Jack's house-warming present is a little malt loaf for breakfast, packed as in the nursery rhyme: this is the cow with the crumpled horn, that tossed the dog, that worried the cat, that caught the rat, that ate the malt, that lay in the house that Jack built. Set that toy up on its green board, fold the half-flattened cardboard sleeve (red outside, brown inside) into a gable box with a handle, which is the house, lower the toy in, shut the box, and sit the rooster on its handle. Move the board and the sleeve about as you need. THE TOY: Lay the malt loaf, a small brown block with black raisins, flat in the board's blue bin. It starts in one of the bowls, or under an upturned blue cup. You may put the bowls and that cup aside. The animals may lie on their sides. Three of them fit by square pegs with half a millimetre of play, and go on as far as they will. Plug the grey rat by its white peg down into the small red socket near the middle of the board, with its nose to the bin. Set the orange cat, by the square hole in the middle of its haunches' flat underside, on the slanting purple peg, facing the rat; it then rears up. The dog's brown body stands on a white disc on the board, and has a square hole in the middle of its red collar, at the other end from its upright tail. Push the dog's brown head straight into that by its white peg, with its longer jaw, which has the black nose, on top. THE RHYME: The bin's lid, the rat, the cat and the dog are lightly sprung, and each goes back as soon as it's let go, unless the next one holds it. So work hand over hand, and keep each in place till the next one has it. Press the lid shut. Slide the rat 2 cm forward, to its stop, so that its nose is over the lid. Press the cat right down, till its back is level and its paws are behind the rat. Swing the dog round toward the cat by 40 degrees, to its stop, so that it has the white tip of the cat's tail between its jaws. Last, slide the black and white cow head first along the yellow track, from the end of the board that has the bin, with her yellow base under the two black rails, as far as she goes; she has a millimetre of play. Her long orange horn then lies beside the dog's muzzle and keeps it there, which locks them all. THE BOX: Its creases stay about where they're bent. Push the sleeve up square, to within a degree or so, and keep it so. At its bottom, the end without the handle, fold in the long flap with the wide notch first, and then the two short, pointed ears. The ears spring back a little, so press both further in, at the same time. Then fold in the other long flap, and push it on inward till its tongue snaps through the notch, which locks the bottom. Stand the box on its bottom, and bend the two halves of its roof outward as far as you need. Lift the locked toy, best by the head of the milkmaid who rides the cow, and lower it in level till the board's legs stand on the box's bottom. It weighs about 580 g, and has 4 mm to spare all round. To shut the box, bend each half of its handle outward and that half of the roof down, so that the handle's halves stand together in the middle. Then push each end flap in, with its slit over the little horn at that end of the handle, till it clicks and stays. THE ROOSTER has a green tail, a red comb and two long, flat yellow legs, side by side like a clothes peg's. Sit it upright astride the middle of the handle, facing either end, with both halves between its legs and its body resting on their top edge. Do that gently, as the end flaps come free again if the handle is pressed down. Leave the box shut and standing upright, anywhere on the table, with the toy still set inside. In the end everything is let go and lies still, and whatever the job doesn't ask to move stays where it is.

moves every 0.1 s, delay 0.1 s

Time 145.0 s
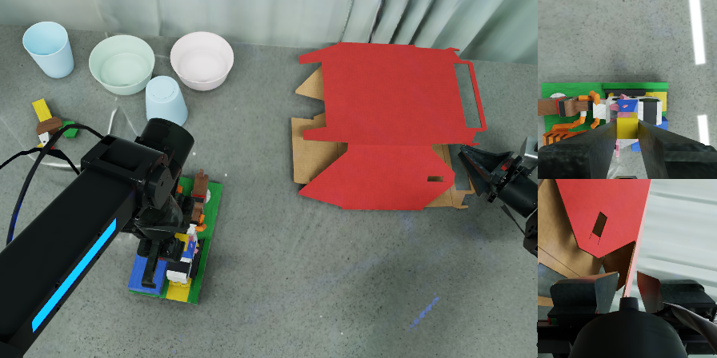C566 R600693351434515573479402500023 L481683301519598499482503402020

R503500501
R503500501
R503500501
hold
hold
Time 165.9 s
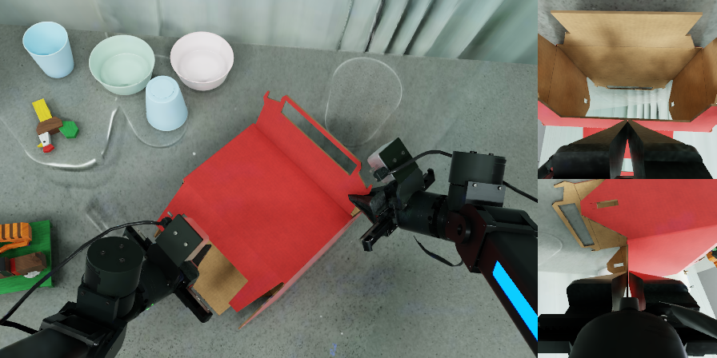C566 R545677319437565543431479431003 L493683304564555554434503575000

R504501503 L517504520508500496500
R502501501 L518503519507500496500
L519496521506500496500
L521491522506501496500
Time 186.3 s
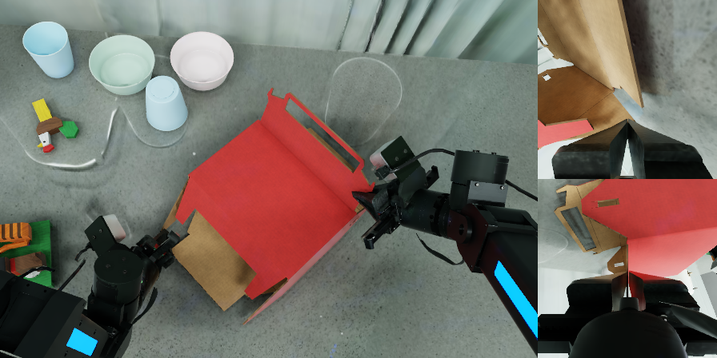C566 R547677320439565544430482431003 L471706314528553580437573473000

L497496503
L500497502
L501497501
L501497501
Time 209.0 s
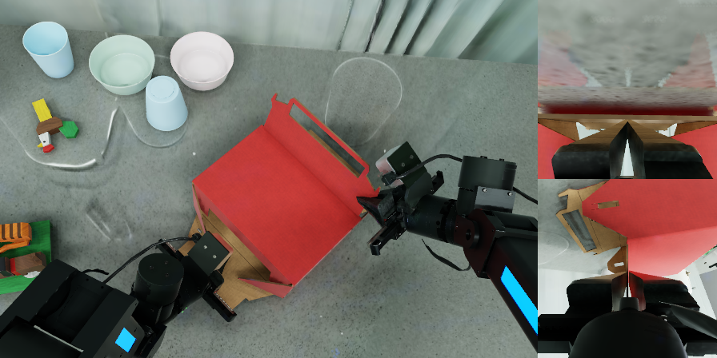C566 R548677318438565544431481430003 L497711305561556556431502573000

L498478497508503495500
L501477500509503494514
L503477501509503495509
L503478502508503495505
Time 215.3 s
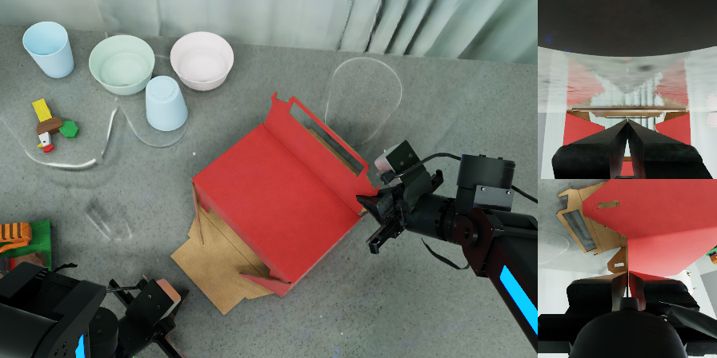C566 R548677319439565544430482431003 L483708291565547560432499574000

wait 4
L507497507497500503500
L513494515495501505500
L510496511495500505500
L507504508495499504500
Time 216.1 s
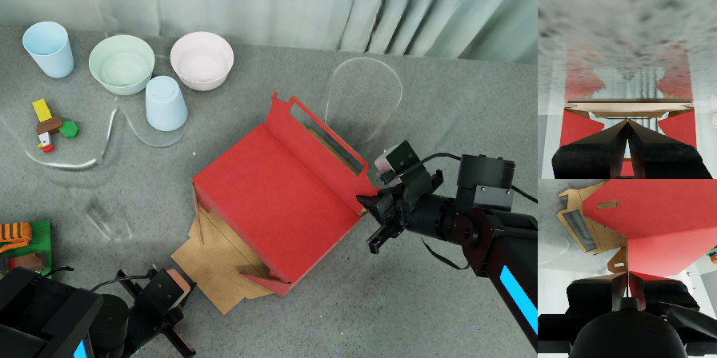C566 R548677319439565545430482431003 L487705296564550558433499574000

L508507509495500504500
L508503509498500502500
L504506506
L503509504
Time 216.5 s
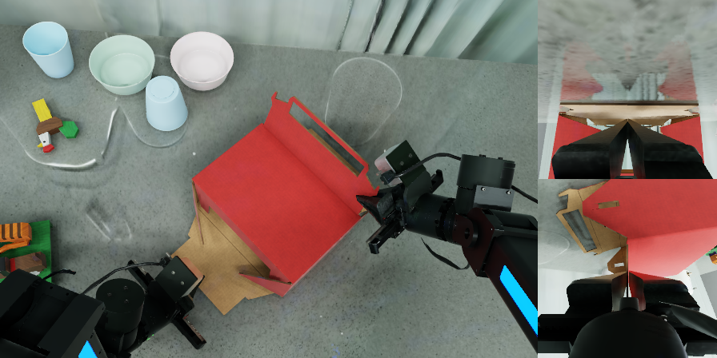C566 R548677319439565545430482431003 L489708298563555556434500575000

L502507503
L501505502
L500506502
L500507502
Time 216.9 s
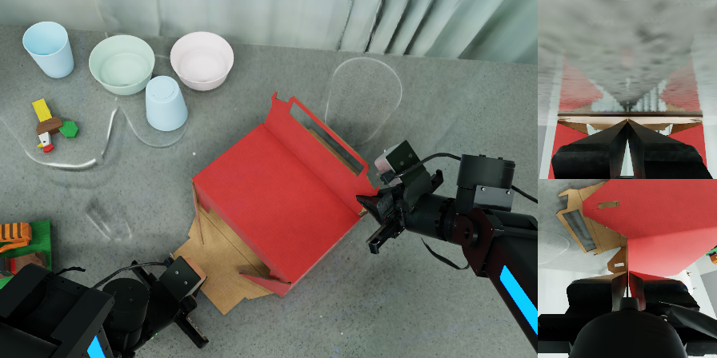C566 R548677319439565545430482431003 L490710298563555556434500575000

L499506501
L498506499
L498506498497499501500
L498506498497499502500
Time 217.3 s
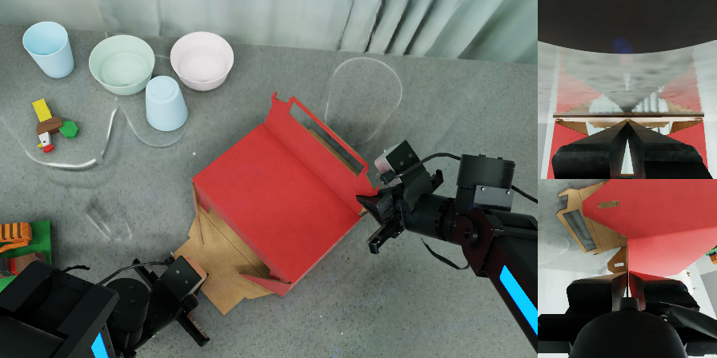C566 R548677319439565545430482431003 L491710299563553556434499575000

R498500502 L498506498497499502500
R496500504 L497506497497499502500
R496500505 L498505497497499501500
R498500503 L498505498
L498504498
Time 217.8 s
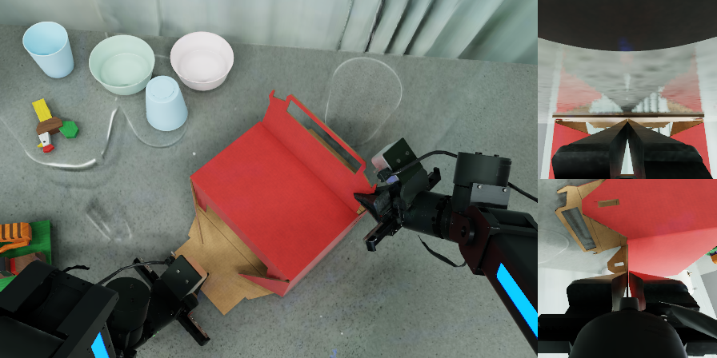C566 R547677319439565545430482431003 L491710299563553556434499575000

L498505498
L498504498
L498504498
L498504498
L498504498
L498504498
R496494495 L498504498
R493488489 L498504498
R489483485 L498504498
R488481484 L498504498
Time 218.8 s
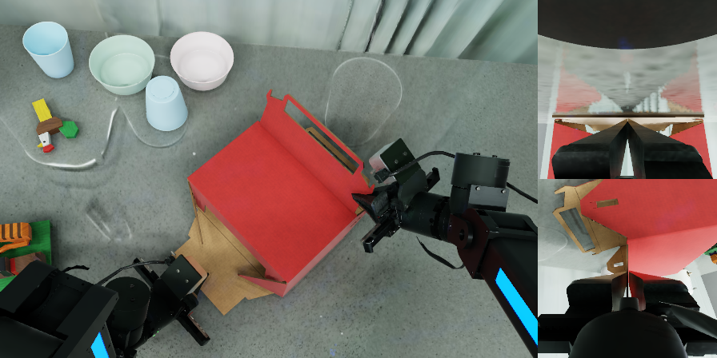C566 R546674318440565545430483431003 L491710299563553556434500575000

R487482485 L498504499
R487483485 L498504499
R491489490 L498504498
R496495495 L498504498
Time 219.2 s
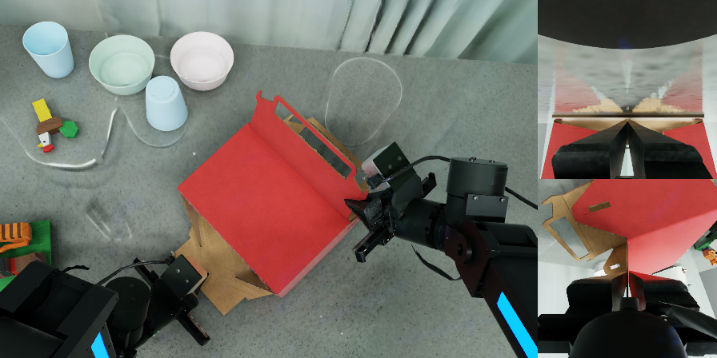C566 R541668313439565545430482431003 L491710299563553556434500575000

R499498497 L498504498
R499498497 L498504498
R499499497 L498504499
R499498497 L498504499
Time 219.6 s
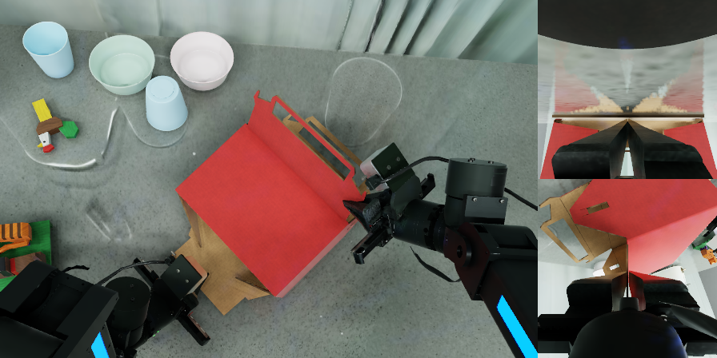C566 R541668313439565545430483431003 L491710299563553556434500575000

R499498498 L498504498
L498504498
L498504498
L498504498
L498504499
L498504499
L498504498
R500500500 L499489500499500500500
R500501500 L499474502500500500500
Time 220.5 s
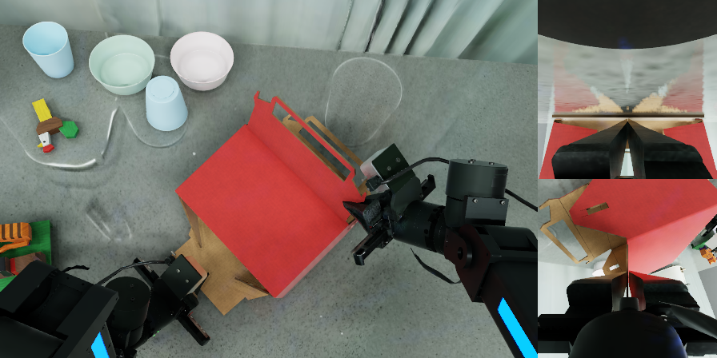C566 R541668312439565545430482431003 L491710299563554556434500575000

L500476503
R503500505 L496480514505501497500
R505501507 L490486520505501496500
R510507512 L488484527507501495500
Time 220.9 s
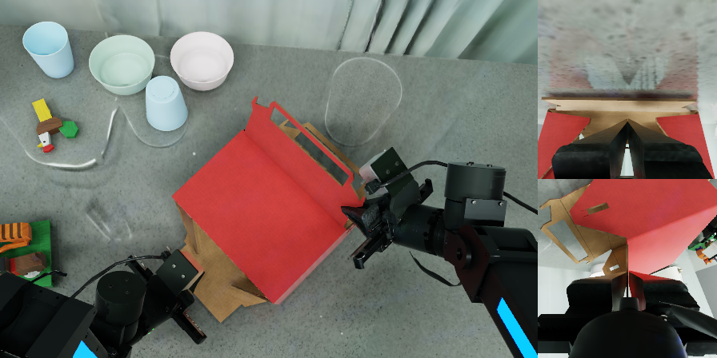C566 R540669311438566542431479431003 L487706301562556556432502574000

R515511517503502499499 L489485527507502495500
R516511518503502499499 L491488521506502496500
R514509518504501499499 L493491516505502497500
R512507517505500499499 L499492509504503497500
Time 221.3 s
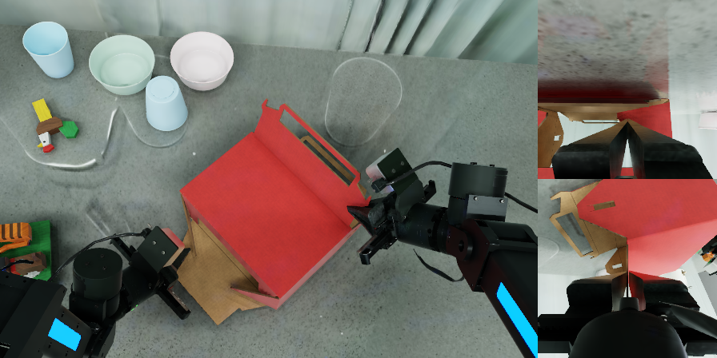C566 R545675314438566542430477432003 L482704309563551558432501573000

R512507517505501498499 L502492505504503498500
R509502514505501498499 L510496510504502498500
R509501512504502496499 L517499517504502499500
R508501510504502496499 L521498521504501499500
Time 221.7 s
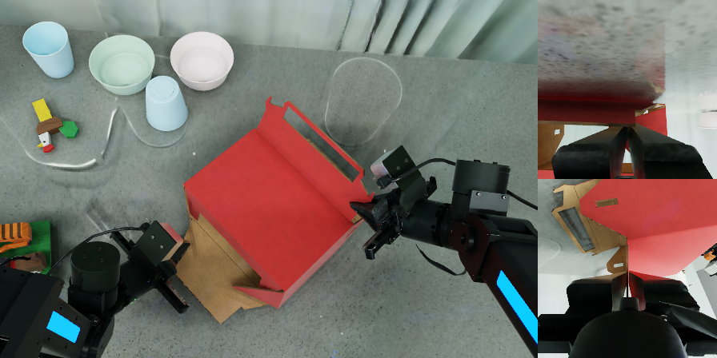C566 R546677316436564542431477431003 L483704311564551557433501574000

R508501509503502496499 L521495521503501498500
R507501508503502496499 L515493515503501498500
R506501507503501497499 L513492514503501498500
R505501506502501497499 L514492514504501498500
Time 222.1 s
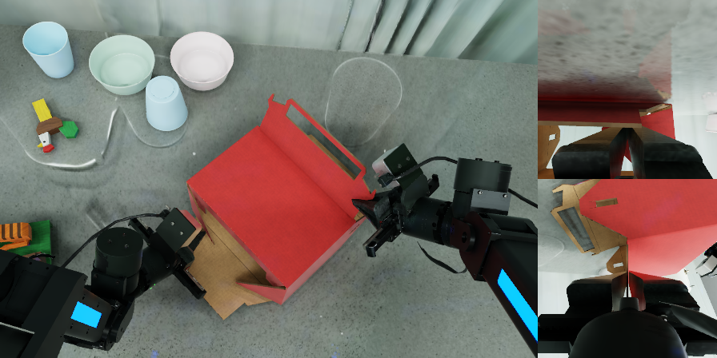C566 R547677317437564544431479431003 L489706317564551557433501574000

R504501504 L514492515504501498500
R502501501 L511491510504501498500
L510491509503501498500
L510491509503501498500
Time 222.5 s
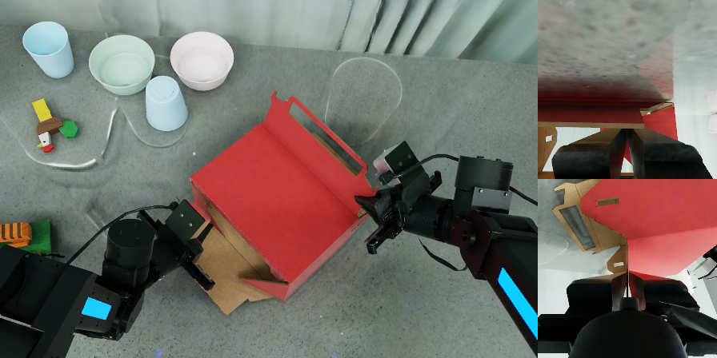C566 R548677318439565545430481431003 L492706319564551557433501574000

L510492510504501498500
L510492510504501497500
L510491510504501497500
L510491510504501498500
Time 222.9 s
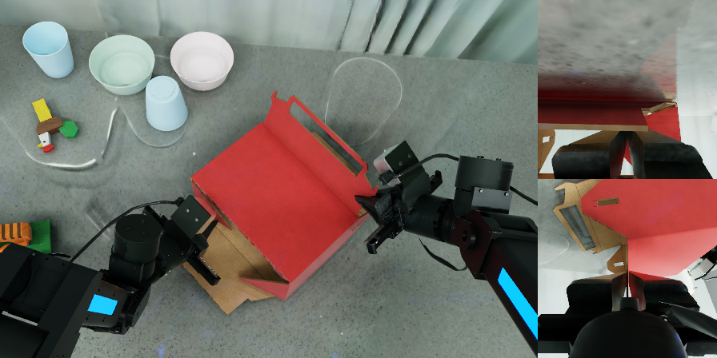C566 R548677318439565545430482431003 L494706322564551557433501574000

L508491508504501498500
L506491506504501498500
L505490506504501498500
L505490506504501498500
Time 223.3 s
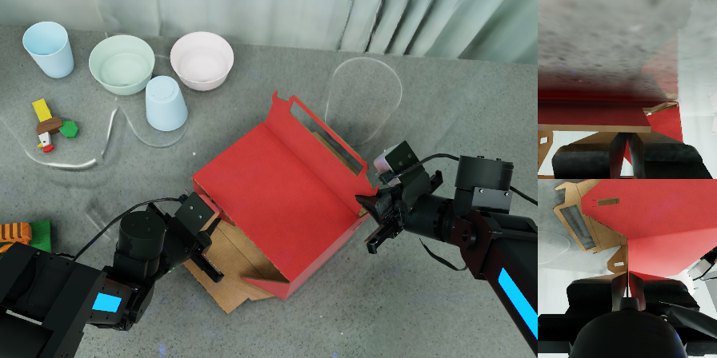C566 R548677319439565546429482432003 L495706322564552557433501574000

L505490505504501498500
L505490505504501497500
L504490505504501497500
L503492504504501498500
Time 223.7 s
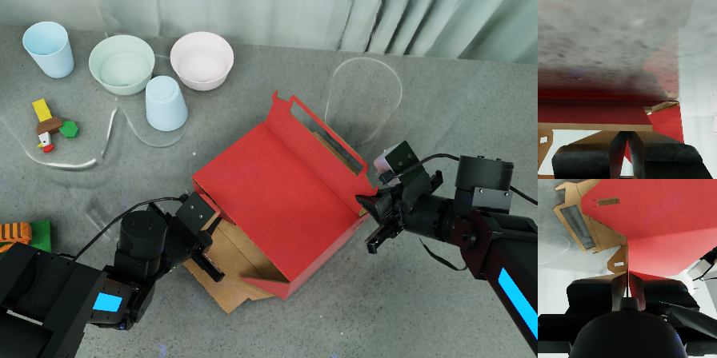C566 R548677319439565546429482431003 L496705323565550558433501574000

L502495502
L501498501
hold
hold
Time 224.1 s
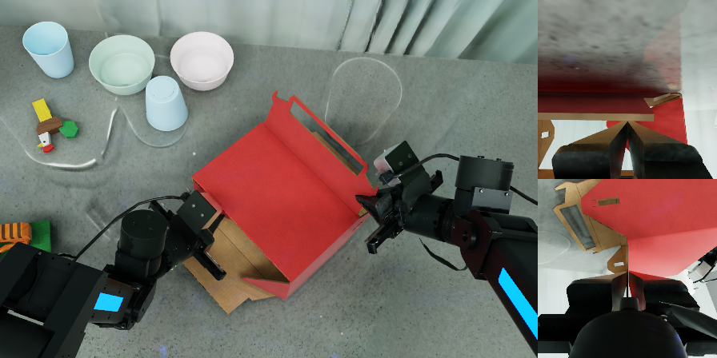C566 R548677319439565546429482431003 L496704323565549558433500575000

hold
L495500495
L490500490
L481501482
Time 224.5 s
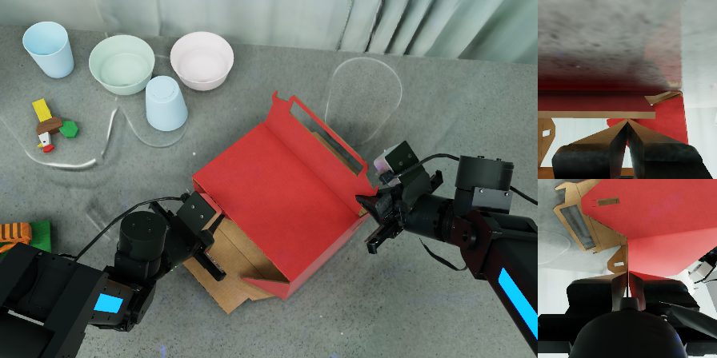C566 R548677319439565546429482431003 L496704322566548558434500575000

L475501477
L479500470
L486499465
L503499465
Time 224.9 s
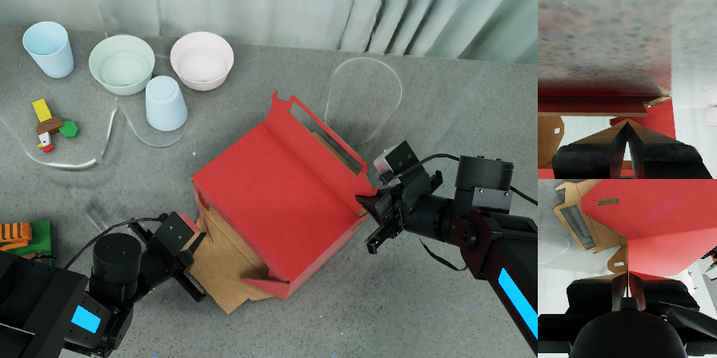C566 R548677319439565545430482431003 L488704311565548559433500574000

L516499467
L519500473
L519501476
L519502476498497501500
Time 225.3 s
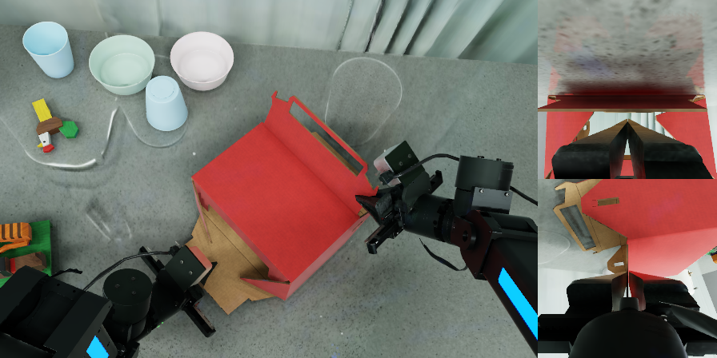C566 R548677319439565545430482431003 L495703301567547558435499576000

L519503476
L519503485
L519503494498497500500
L518504503498498501500
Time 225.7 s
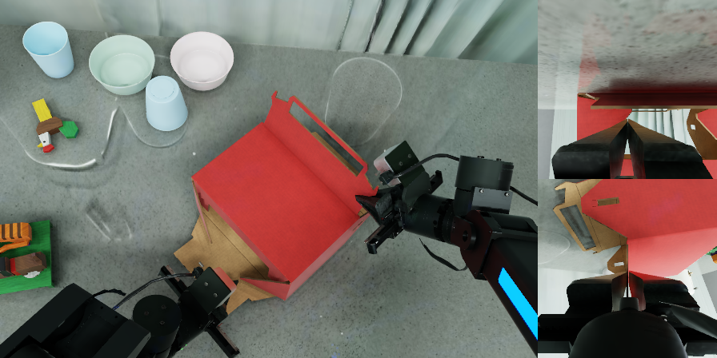C566 R548677319439565545430482431003 L506702295567546558435499576000

L514507510497498502500
L512508515497498502500
L513510513496499502500
L513510511496499502500
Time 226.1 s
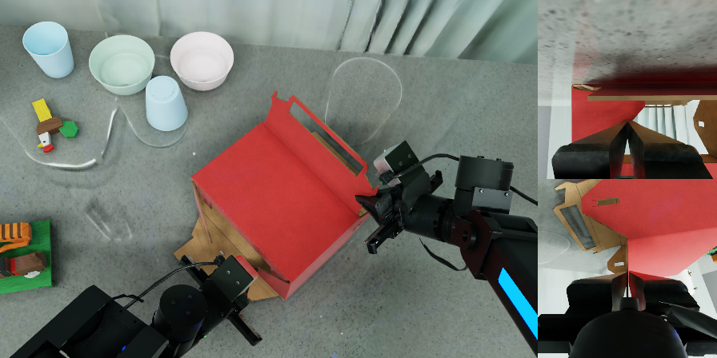C566 R548677319439565545430482431003 L511701300567545559434498575000

L512509510496499503500
L505509505496499503500
L499509500497499502500
L489508492497499502500
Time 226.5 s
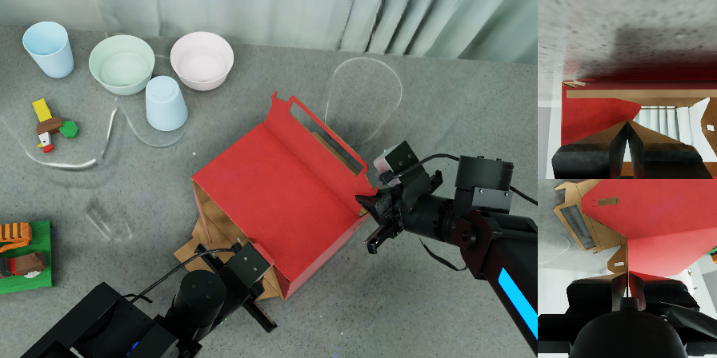C566 R548677319439565545430482431003 L516702304567546559434499575000

L483506486497499502500
L475504481
L472500479
L467499480
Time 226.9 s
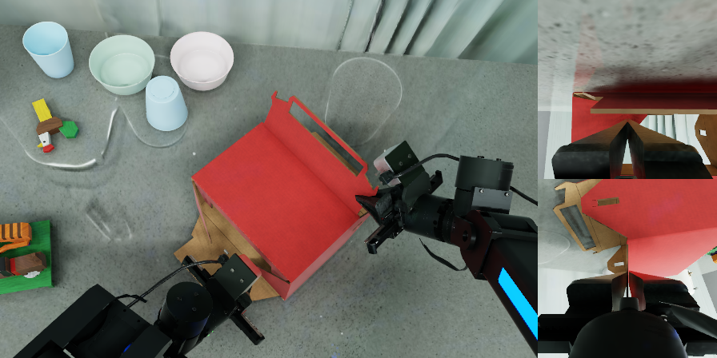C566 R548677319439565545430482431003 L509704297566548558434500575000

L465498483
L474499489
L474498492
L469498492
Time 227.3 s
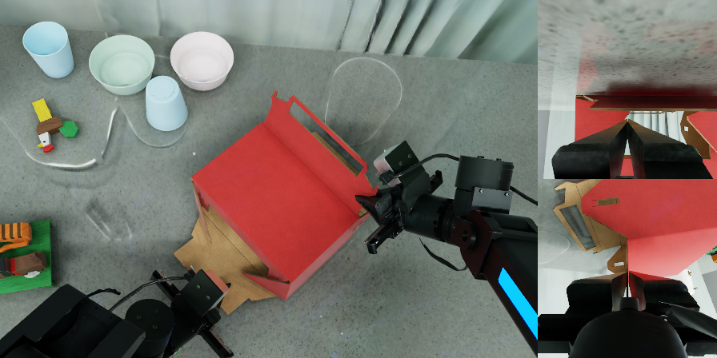C566 R548677319439565545430482431003 L498702293566548558434500575000

L465499493
L471502494
L478505494
L481507495
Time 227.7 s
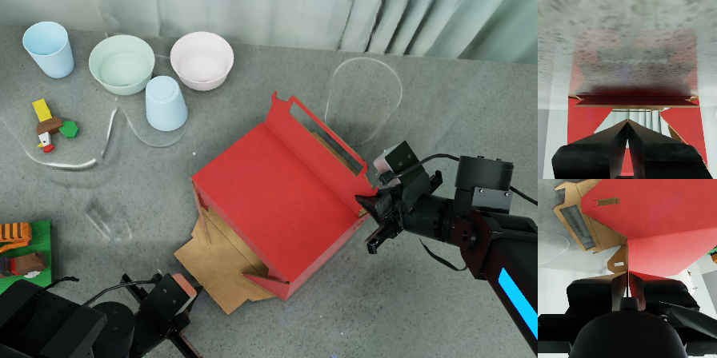C566 R548677318439565545430482431003 L487701292566547559433499574000

L484508494
L490510495
L495511496
L497512497
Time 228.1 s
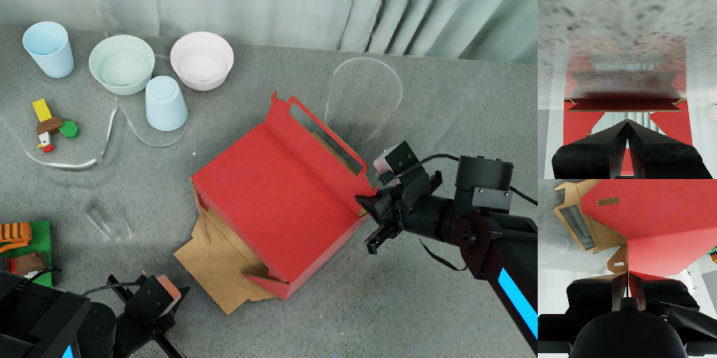C566 R548677318439565545430482431003 L484704292566546559434499575000

L496511498
L495512498
L496512497
L497510496
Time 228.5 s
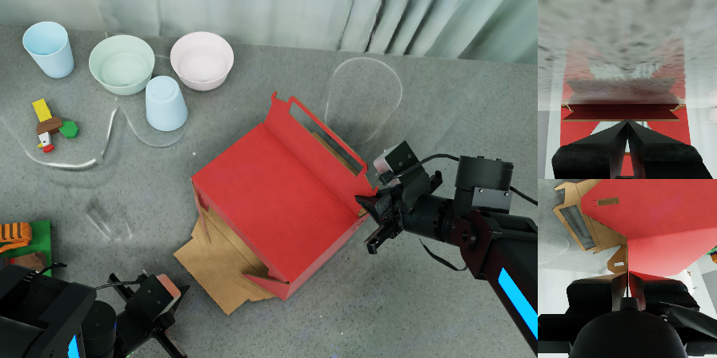C566 R548677318439565545430482431003 L483706293566546559434499575000

L497506496
L497505496
L497505495
L497504495
L497505495
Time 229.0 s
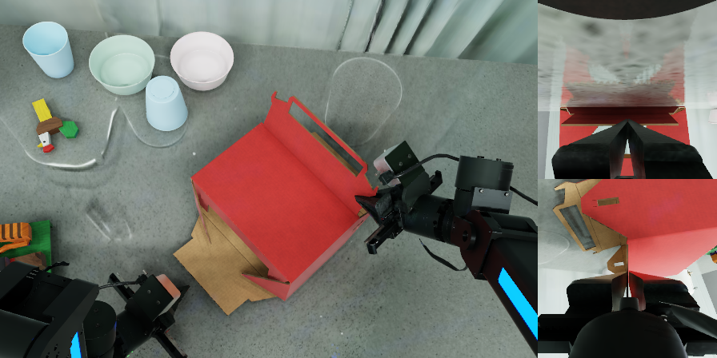C566 R548677318439565545430482431003 L483707293566546559434498575000

L498504497
L499502498
L500502498
hold
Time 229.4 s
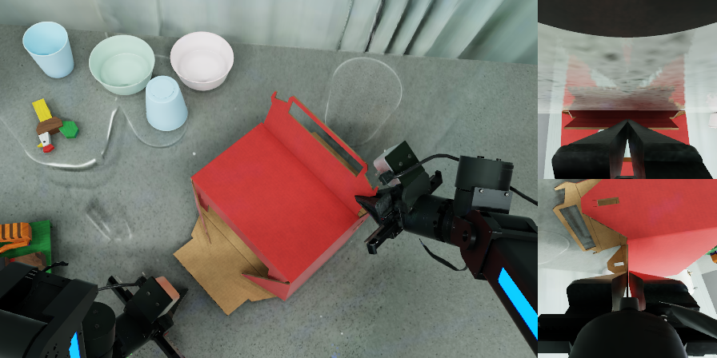C566 R548677318439565545430482431003 L483708292566548558434499575000

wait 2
R500503500
R500506500
R501506499
R503506497
R505505496
